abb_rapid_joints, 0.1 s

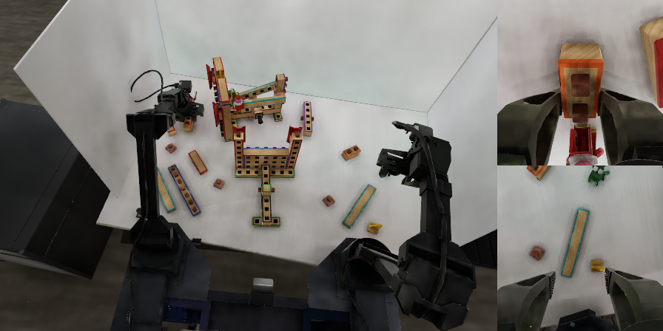R joints -20 -32 42 2 68 -1, 221 -357 254, 18 -6 -98, -34 -94 -1, 53. L joints 4 47 -14 -2 42 2, 562 326 22, 25 1 -97, -4 100 0, 31. Camera -197 31 996, 50 3 -87, 7 -100 1
T_ROB_R: MoveAbsJ [-20.2,-32.1,41.7,1.6,68.2,-1.1], vmax, fine, tool0;
T_ROB_R: g_MoveTo 53.4;
T_ROB_L: MoveAbsJ [3.6,46.9,-13.7,-1.7,42.4,1.9], vmax, fine, tool0;
T_ROB_L: g_MoveTo 31.2;

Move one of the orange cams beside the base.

T_ROB_R: g_MoveTo 54.4;
T_ROB_L: MoveAbsJ [3.6,44.5,-14.3,-1.8,44.7,2.0], vmax, fine, tool0;
T_ROB_L: g_MoveTo 0.0;
